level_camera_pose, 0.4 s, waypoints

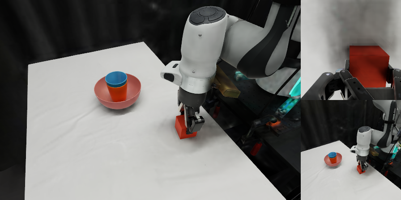R 115 486 404, 0 100 0, 24 0 -97, 55. Camera 522, 0 68 73, 100 0 0
R529621351500600500524500403055

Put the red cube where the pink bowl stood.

R528621351500600500524500403087
